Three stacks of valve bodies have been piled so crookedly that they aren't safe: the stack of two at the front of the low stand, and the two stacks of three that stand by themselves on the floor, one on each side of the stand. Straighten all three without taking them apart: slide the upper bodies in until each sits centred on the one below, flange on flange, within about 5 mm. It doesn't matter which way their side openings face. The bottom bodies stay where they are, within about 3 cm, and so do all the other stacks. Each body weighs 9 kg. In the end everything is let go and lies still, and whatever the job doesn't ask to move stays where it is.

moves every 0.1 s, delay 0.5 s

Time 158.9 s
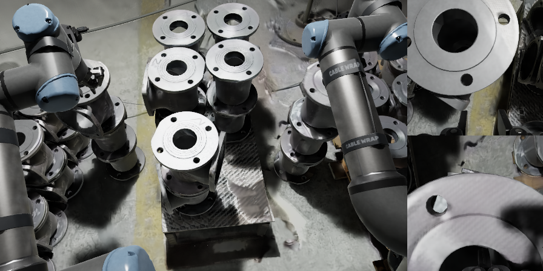C559 R593694409500600500600500498000 L414676388491596528595500530036

R507499503 L519506471511488505508
R505499502 L512503481507492504507
R502499499 L506502489504496502500
R500499497 L503500494502498501500
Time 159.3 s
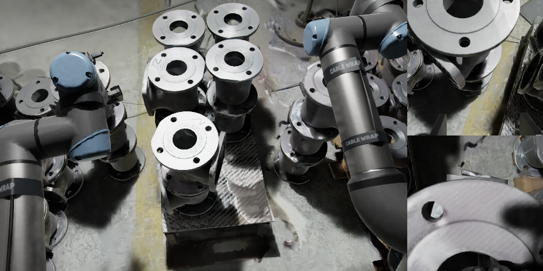C559 R594695410499600499600501498000 L424679375478589541588501547075

R497500495 L502500497
R495500493 L501500498
R495499494
R496499495
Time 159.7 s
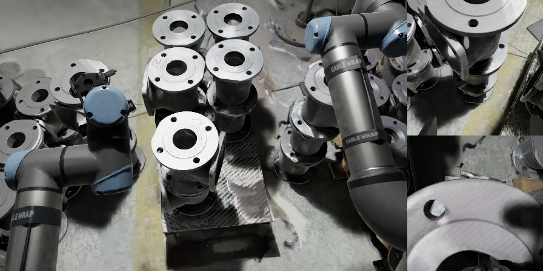C559 R594694411499600499600501498000 L429681368468583546582500557087

R498499497
R499499498
hold
hold
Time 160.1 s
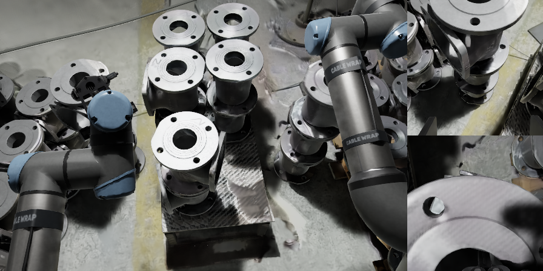C559 R594694410500600499600500498000 L430681367467582547582500558087

hold
hold
hold
hold
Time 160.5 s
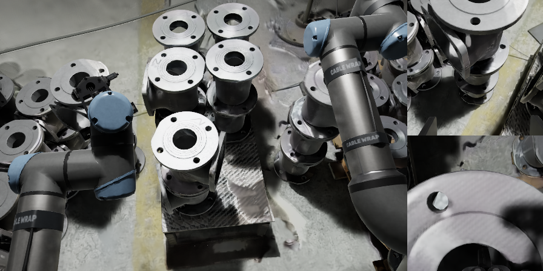C559 R594694409500600500600500498000 L430681366467582547582500558087

hold
R500490499
R500479497
R499459492501500500500
R498443487
R493443470507501499500
R489447455512503499500
R484464438518505498500
R481481427522506498500
R479495420524507498540
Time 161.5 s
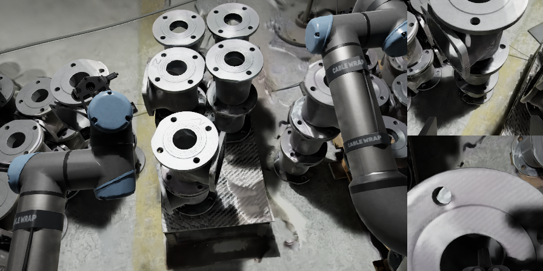C559 R593688408500600500600500498000 L430681367467582547582500558087

R478505416525507497540
R478510414526508497540
R478513413527508497540
R479513414526508496540
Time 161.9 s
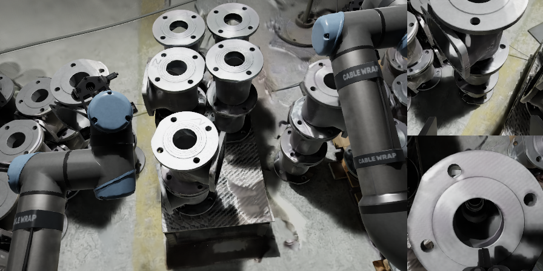C559 R591677399501600509600500496000 L430681367467582547582500558087

R479514416526507496540
R482512427523506496540
R485511438520505497540
R491508458514504498539
